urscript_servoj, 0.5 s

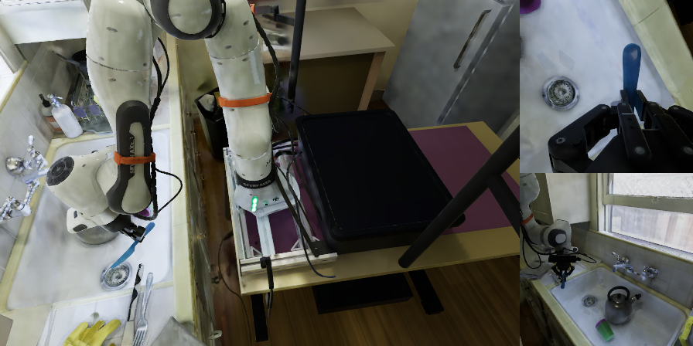R joints -12 9 28 -150 -11 149 -32, 368 120 262, -15 -6 -99, -84 53 9, 15. Camera 81 607 1058, -11 -64 -76, -99 17 0
servoj([-0.2014, 0.1514, 0.4882, -2.6183, -0.1960, 2.6025, -0.5610])
rq_move(212)

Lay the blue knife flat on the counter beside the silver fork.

servoj([-0.0620, 0.1644, 0.5408, -2.6088, -0.3685, 2.5782, -0.3880])
rq_move(253)
